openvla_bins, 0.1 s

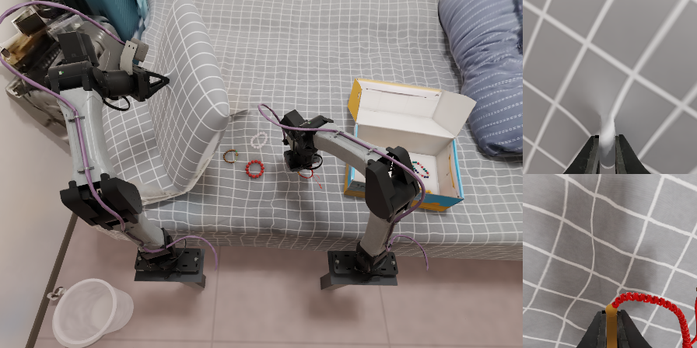R 123 -23 941, -5 38 93, 95 -28 16, 6. L -256 -244 710, 68 -30 67, 71 46 -53, 9. Camera 924, 2 -46 -89

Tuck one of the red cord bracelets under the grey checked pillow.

118 120 133 130 125 125 0 128 128 128 128 128 128 0
